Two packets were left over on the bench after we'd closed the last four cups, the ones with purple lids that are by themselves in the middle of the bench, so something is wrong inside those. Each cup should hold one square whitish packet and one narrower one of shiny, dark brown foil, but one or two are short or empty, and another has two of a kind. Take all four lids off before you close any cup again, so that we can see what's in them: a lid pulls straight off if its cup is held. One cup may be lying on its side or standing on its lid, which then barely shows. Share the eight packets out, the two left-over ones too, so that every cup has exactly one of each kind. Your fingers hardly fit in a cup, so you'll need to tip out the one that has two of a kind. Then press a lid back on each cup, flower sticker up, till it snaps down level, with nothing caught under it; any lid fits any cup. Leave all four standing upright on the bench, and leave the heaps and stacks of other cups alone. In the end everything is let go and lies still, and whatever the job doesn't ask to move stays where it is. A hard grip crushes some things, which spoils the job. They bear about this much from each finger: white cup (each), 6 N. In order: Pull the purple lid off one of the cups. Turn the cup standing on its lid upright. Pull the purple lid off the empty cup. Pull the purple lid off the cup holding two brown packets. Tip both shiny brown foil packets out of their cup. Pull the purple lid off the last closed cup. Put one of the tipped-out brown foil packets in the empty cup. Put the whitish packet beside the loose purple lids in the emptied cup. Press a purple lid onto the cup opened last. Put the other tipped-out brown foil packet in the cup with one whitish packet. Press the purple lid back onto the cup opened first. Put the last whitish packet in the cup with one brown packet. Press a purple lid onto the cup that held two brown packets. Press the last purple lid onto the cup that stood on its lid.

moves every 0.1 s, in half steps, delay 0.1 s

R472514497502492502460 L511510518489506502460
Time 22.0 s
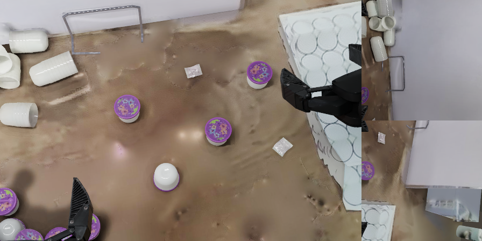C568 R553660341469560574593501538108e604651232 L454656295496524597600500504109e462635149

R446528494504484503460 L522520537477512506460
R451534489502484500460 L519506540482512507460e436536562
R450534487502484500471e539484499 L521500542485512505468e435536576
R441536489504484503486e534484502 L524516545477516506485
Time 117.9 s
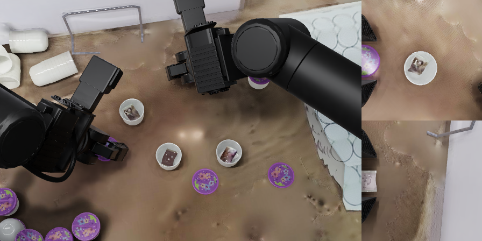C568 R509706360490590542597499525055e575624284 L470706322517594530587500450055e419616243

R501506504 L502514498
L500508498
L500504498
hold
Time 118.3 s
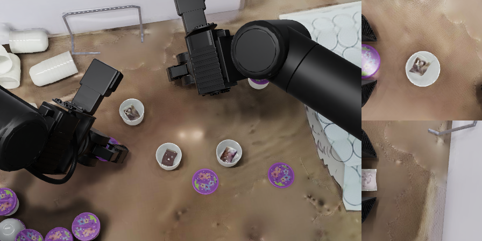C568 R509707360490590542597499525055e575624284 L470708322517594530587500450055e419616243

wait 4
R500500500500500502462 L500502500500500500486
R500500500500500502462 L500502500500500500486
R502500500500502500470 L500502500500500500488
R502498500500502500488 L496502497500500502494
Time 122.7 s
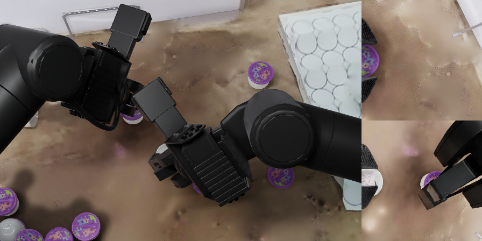C568 R497697314473590533577500563027e592632276 L482698339512594533594500465047e434614257

R520486500500500498525 L511480486500498500508
R537472497498500498509 L520452479500494500500
R560478497 L539458466500492498500
R571490499498500498500 L548478458500492498500
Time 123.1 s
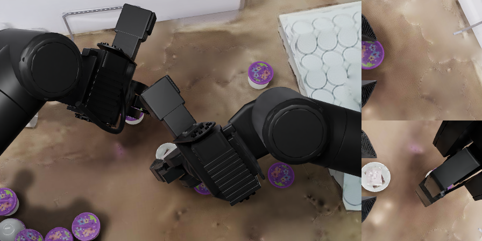C568 R501695313473591532577500564054e596631276 L484694336510594533595501468056e433616256

R577502492 L552494449498492498500
R574500493496500497500 L552496450500492498500
R577500492 L554498449500492500500
R576498494498500498500 L554502447498492500500
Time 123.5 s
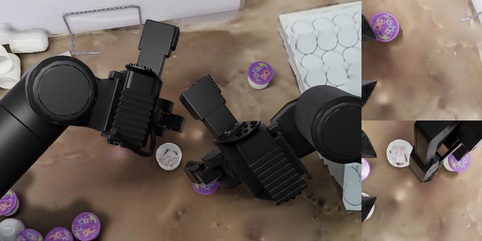C568 R516694312475592531577500564054e608628274 L494692327508594534597501475056e434622252

R575500491496500497500 L558502448498492498500
R577500492e556486474 L559502446500492498500
R576500494497500495500e554484471 L559502446500492498500
R575512491 L554518449498492498500
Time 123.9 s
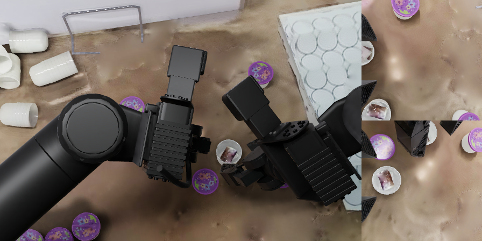C568 R530694310476593529577500564054e620624269 L504692317505594535598501481056e436629247

R569520492496500497500 L547534456498492498500
R562522493 L537538462498492498500
R542528495 L525538472498494500500
R525534496498502498500 L515536484500496500500e502502498
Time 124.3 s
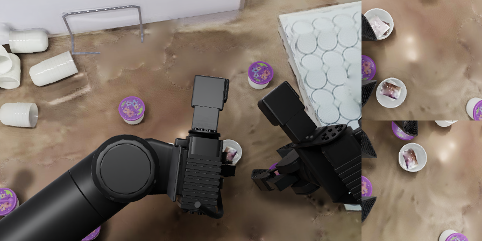C568 R543698309478594527577500564054e628620265 L512698309504594535599500487056e440635243

R517534495 L510534490e499496504
R513530496 L503528494500498502500
R511524496 L503522496
R511520496 L505518495500498500500
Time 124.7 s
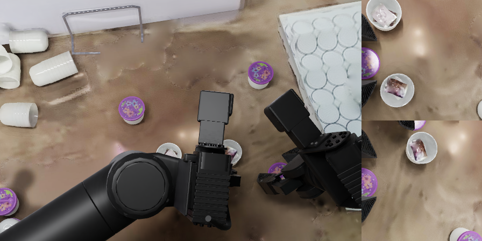C568 R545704309478594527577500564054e630621263 L514704307503594534599500489056e441635243

R511516498498500498500 L505516497
R507510497 L505510497
R502510498 L502508498e497492508
R500512498 L500510500e494490509
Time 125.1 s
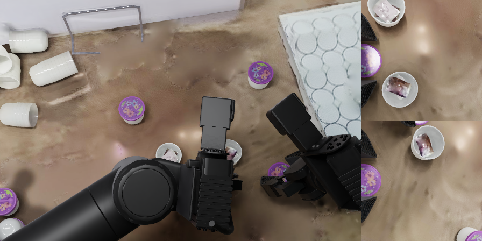C568 R547706308479594526577499563054e630621262 L515707306503594535600500490056e442636242

R500516498 L496514501
R500512498 L495510503
R498506498 L498504502
R501504496 L496504501
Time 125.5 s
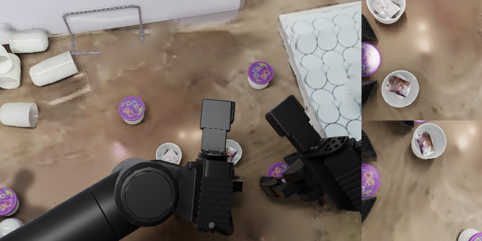C568 R547708309479594526577499564054e629622262 L515708306504594535600500490056e441635243

R501504496 L496504499
R501504496 L496504499
R503504496 L496504499
R503504496 L496504499
R503504496 L496504499
R503504496 L496504499
R503502496498500500485 L496502499500498502484
R503502496498500500485 L496502499500498502484
R502502498500500498488 L496502499498500500487
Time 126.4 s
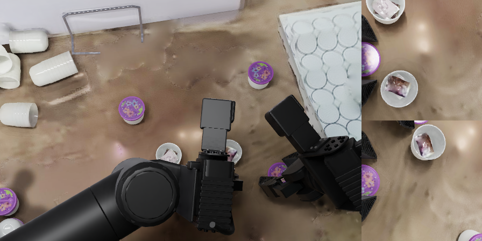C568 R546708308478594526577500564049e629622262 L515708307504594535600500491050e441635243

R505500497500500498494 L494504499498500502494
R494462501500500498494 L484466497500506502494
R485426503498500500494 L474428495500512502494
R461408523502498502504 L455410500502520498504
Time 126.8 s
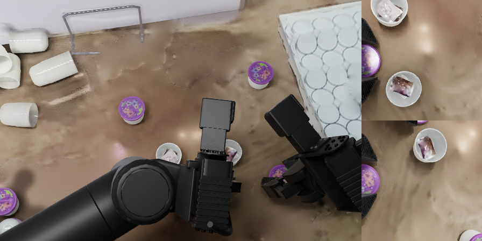C568 R546704307480595525577500563046e629621263 L514704305504594533599500488047e439633243

R446412529 L439418499502526498500e423434508
R431446530 L423452498502524500500e423438496
R429476532 L421478498504520503500
R433496524 L426496493502516502500
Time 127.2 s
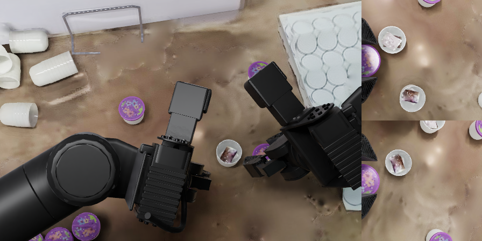C568 R536691312479594526577500564046e622621270 L502692304511594533596499471047e426624244

R450498517e450520519 L448496495502510500500
R463508512e460520509 L476496500
R470516511 L496496501
R472518509
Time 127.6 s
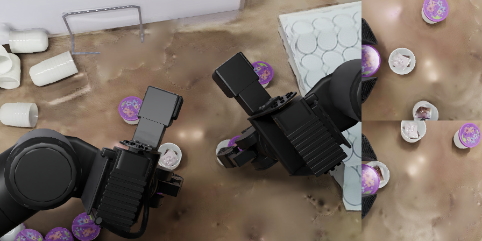C568 R526691316479594526577500564046e612625274 L494692302512594533594500466047e419620240

R477516506
R487516504
R496516499
R500516498
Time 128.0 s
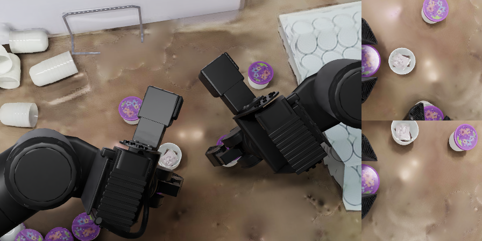C568 R523694317479594526577500564046e608626275 L493692302512594533594500466047e419620240

R501516496
R500516498
R500518498
R498514498
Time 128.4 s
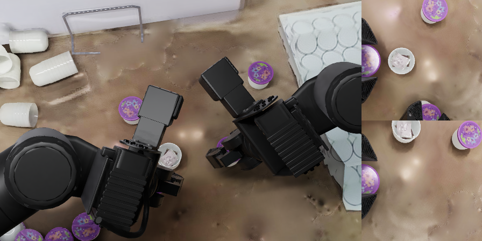C568 R523697317479594526577500564046e608627274 L494691303512594533594500466047e419620240

R499508496
R498502498
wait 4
R500504498
R500504498
R500504498
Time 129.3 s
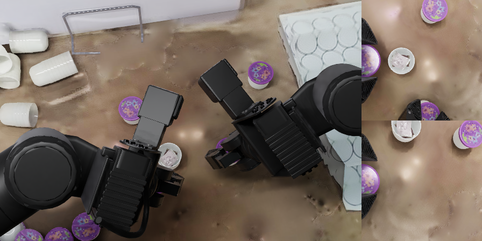C568 R522698317479594526577500564046e608628274 L494691303512594533594500466047e420620240

R500504498
R500504498
R501504496
R501504496
R502504498
R502504498
R503502496500500498514 L509498528
R503502496500500498512 L520496557
R500502498500500500509 L524494567
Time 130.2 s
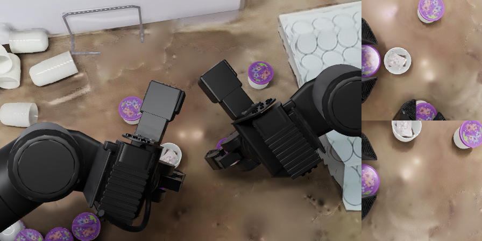C568 R523699317479594526577499564051e608628274 L495691306512594533594500465047e421620242

R511472496 L517512552
R520448491 L510528536
R520454500 L503526517
R520464500 L501518506
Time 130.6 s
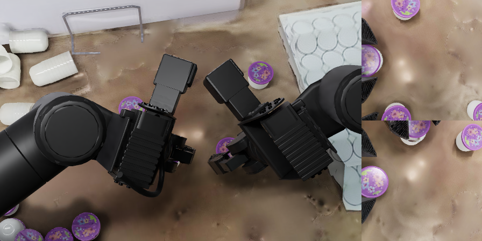C568 R525694315479594525577500564057e611626274 L499694315513594533594500466047e428620249

R523468496 L500516502
R523470498 L498518498
R519476497 L498516498
R516480499 L498512498
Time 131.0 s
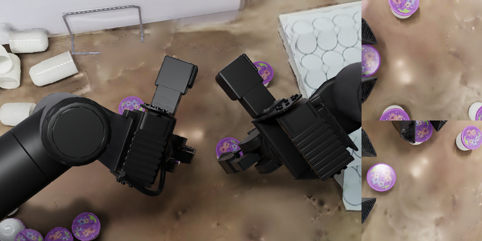C568 R528689313479594525577500564057e615624274 L499696316512594533594500465047e429620249

R514482499 L500510500
R512484500 L500510498
R510484500 L500510498
R510486500 L498510498
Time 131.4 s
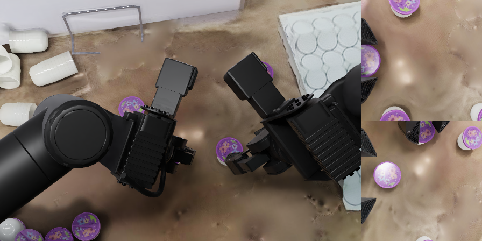C568 R531686312479594525577500564057e617622273 L499698316512594533594500465047e429621249

R512486502 L500508500
R508490503 L500506500
R505492505 L498506498
R502494502e505490505 L498506498
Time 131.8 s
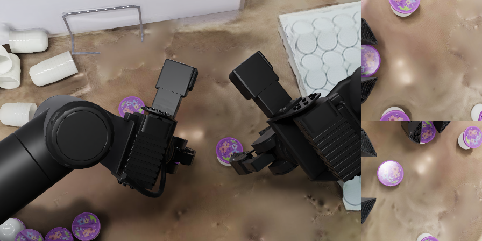C568 R532684312479594525577500564057e619621273 L499698316512594533594500465047e429621249

R503494505 L498504498
R502496502 L498504498
L498506498
L498506498
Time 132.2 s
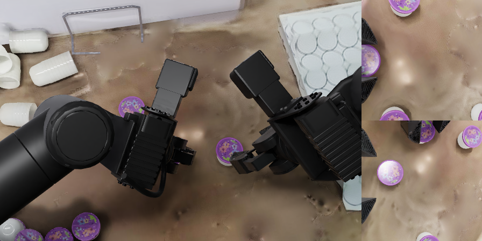C568 R532684312479594526577500564057e619620273 L499698316512594533594500465047e429621249

L498504498
R502496502 L498504498
L498506498
L498506498
L498504498
L498504498
L498506498
L498506498
L498504498
L498504498
L498506498
L498506498
L498504498
L498504498
L498506498
L498506498
L498504498
L498504498
L498506498
L498504498500500502514
L498504498500500502512
L490476488498500500510
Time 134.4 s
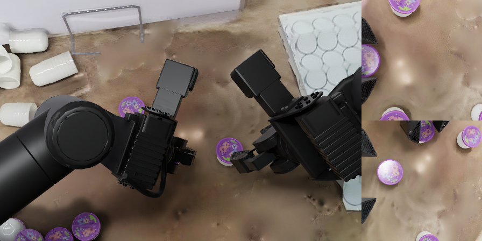C568 R532684312479594526577500564057e619620273 L499698316512594533594500465052e429621249

L479448480
L461426470
L451422457
L465452471
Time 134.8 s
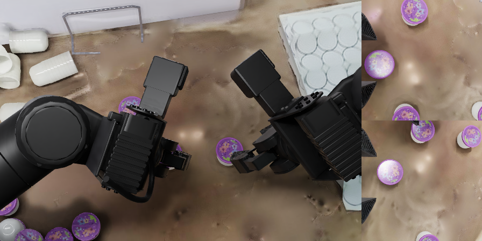C568 R532684312479594526577500564057e619620273 L494688311512594532594499466058e424618246

L487484494
hold
hold
hold
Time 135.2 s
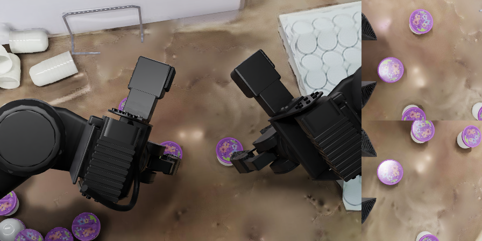C568 R532684312479594526577500564057e619620273 L491684308512594532594499465058e419615244

hold
hold
hold
hold
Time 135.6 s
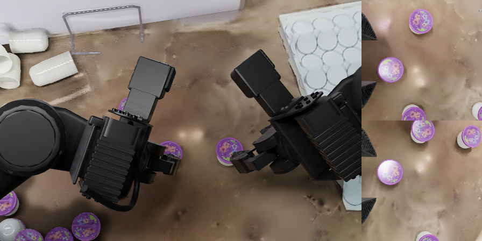C568 R532684312479594526577500564057e619620273 L491684308512594532594499465058e419615244

hold
hold
hold
hold
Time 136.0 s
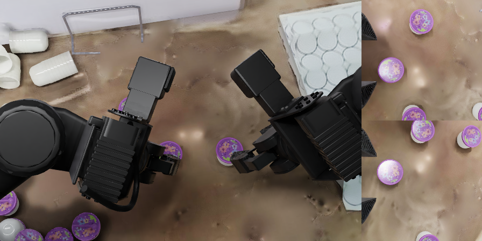C568 R532684312479594526577500564057e619620273 L491684308512594532594500465058e419615244

hold
hold
hold
hold
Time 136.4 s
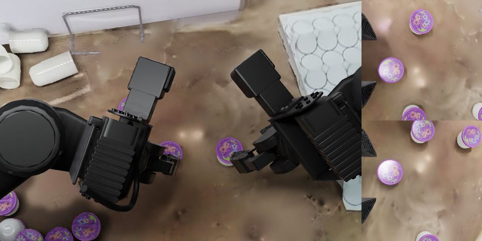C568 R532684312479594526577500564057e619620273 L491684308512594532594500465058e419615244

done
